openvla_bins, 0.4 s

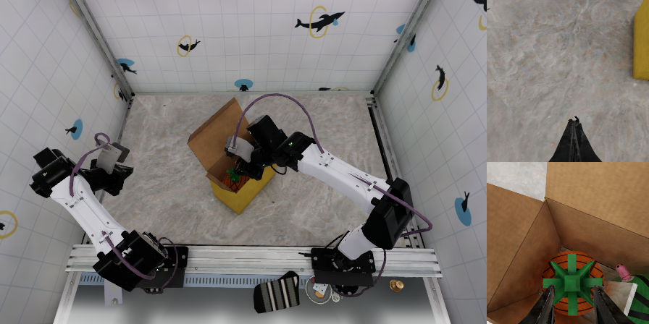R -14 16 827, -61 25 75, 27 -83 49, 29. L -336 27 787, 39 -17 91, 86 42 -28, 0. Camera 946, -3 -50 -87

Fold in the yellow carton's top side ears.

128 128 128 129 128 128 84 128 128 128 128 128 128 0
